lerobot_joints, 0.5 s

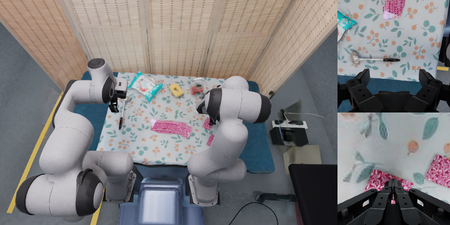R joints -5 14 -6 -150 1 151 36, 366 -319 23, -22 2 -98, -98 3 22, 1. L joints -1 -42 1 -154 -1 114 45, 330 249 315, 2 -2 -100, -100 -1 -2, 85. Camera -179 -42 1205, 46 1 -89, 3 -100 0
{"right_j1.pos": -4.7, "right_j2.pos": 14.0, "right_j3.pos": -5.5, "right_j4.pos": -150.1, "right_j5.pos": 1.1, "right_j6.pos": 151.3, "right_j7.pos": 35.9, "right_grip.pos": 2, "left_j1.pos": -0.5, "left_j2.pos": -41.8, "left_j3.pos": 0.5, "left_j4.pos": -154.3, "left_j5.pos": -1.0, "left_j6.pos": 113.6, "left_j7.pos": 44.9, "left_grip.pos": 100}

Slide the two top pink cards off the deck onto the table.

{"right_j1.pos": -5.4, "right_j2.pos": 14.0, "right_j3.pos": -5.2, "right_j4.pos": -150.1, "right_j5.pos": 1.1, "right_j6.pos": 151.3, "right_j7.pos": 35.9, "right_grip.pos": 0, "left_j1.pos": -0.5, "left_j2.pos": -41.8, "left_j3.pos": 0.5, "left_j4.pos": -154.3, "left_j5.pos": -1.0, "left_j6.pos": 113.6, "left_j7.pos": 44.9, "left_grip.pos": 100}
